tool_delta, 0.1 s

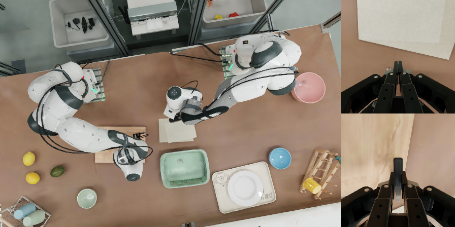R -210 1316 -39, -6 82 57, -13 -58 81, 12. L 39 1304 102, 6 98 -21, -97 1 -26, 4. Camera 1380, 0 100 8, 100 0 0

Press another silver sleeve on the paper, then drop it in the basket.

R500500500500500500488 L512523498503484474496
